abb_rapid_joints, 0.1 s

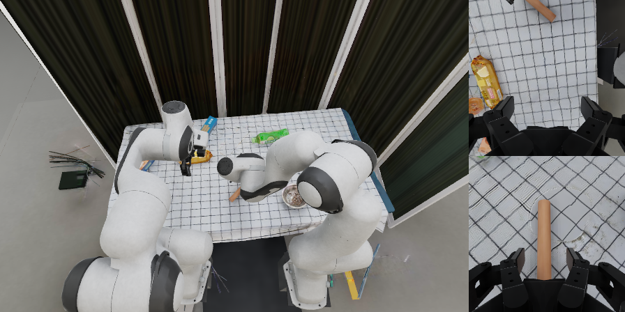R joints 3 11 37 -143 -58 141 83, 390 3 86, 34 -29 -90, -64 -77 0, 54. L joints -1 -41 -1 -153 0 111 45, 326 243 301, -2 1 -100, -100 2 2, 85. Camera -178 40 1165, 54 3 -84, 4 -100 -1
T_ROB_R: MoveAbsJ [2.6,10.5,37.1,-143.1,-58.4,141.2,83.5], vmax, fine, tool0;
T_ROB_R: g_MoveTo 53.9;
T_ROB_L: MoveAbsJ [-0.9,-40.6,-0.6,-153.3,0.1,111.5,45.0], vmax, fine, tool0;
T_ROB_L: g_MoveTo 84.9;

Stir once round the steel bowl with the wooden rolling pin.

T_ROB_R: MoveAbsJ [5.9,15.9,35.2,-141.1,-67.4,138.3,92.1], vmax, fine, tool0;
T_ROB_R: g_MoveTo 54.3;
